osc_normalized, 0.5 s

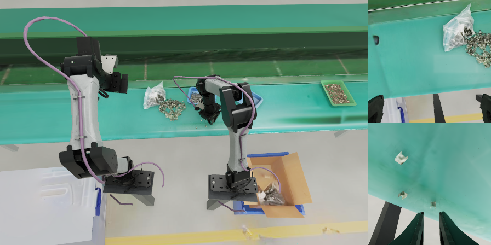R 305 -140 29, -22 -22 -95, 72 -69 -1, 14. L 279 275 307, 48 1 -88, 0 -100 -2, 90. Camera -188 -9 894, 48 1 -87, 5 -100 2

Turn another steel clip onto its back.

[-0.008, -0.007, 0.027, 0.349, -0.360, 0.011, 0.66, 0.000, 0.000, 0.000, 0.000, 0.000, 0.000, -1.00]
